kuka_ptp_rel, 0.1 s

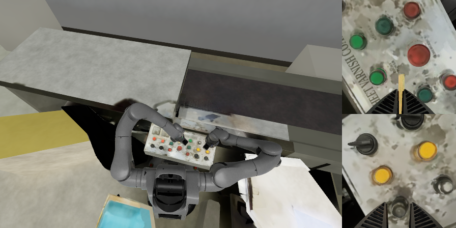R joints 48 -76 -155 -132 -24 -13 57, 373 -303 43, 14 -6 -99, 65 76 4, 34. L joints -42 5 126 -120 -54 52 -22, 388 -26 84, 20 -1 -98, -75 64 -16, 5. Camera -122 -12 1354, 51 3 -86, 5 -100 -1

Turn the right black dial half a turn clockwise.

R: PTP_REL {A1 0.00, A2 0.00, A3 -0.06, A4 -0.06, A5 -0.08, A6 -0.01, A7 0.01}
R: GRIP(36.1)
L: GRIP(3.7)
